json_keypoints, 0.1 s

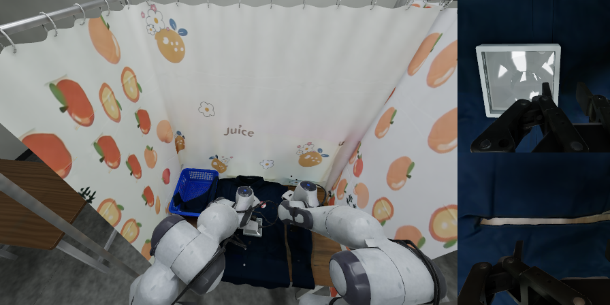R 433 -279 114, -3 1 -100, -99 12 3, 88. L 446 -23 63, 1 -5 -100, 11 99 -5, 34. Camera -50 42 1152, 70 3 -71, 4 -100 -1
{"right": {"points": [435.9, -279.6, 233.8, 486.5, -285.1, 112.4, 378.9, -272.5, 115.3]}, "left": {"points": [444.8, -17.5, 182.9, 449.4, 3.9, 61.8, 443.5, -50.2, 64.3]}}

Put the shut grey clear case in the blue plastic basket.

{"right": {"points": [429.2, -291.5, 245.9, 482.8, -293.6, 125.6, 375.1, -281.9, 126.2]}, "left": {"points": [455.0, -26.9, 166.5, 458.4, -0.5, 46.5, 452.7, -53.9, 46.6]}}
